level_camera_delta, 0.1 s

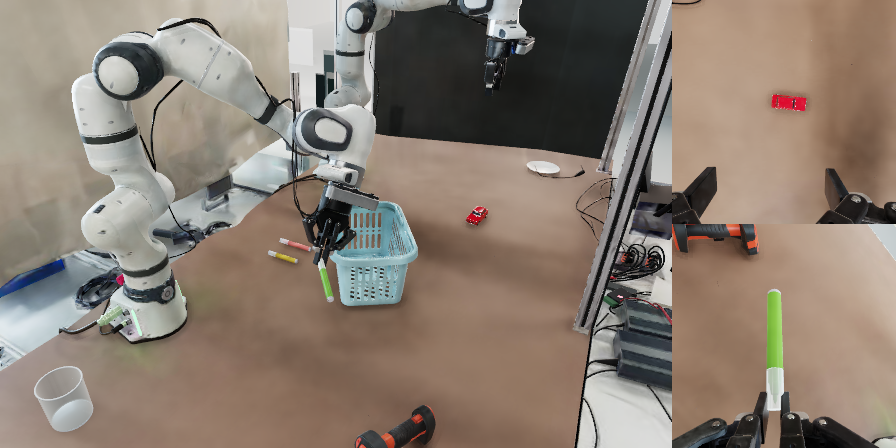R -35 608 885, -27 83 -49, -87 -43 -24, 14. L 510 399 1537, 1 100 -2, -52 -1 -85, 88. Camera 857, 0 50 86, 100 0 0

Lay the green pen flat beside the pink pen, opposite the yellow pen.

R533508586497482490486
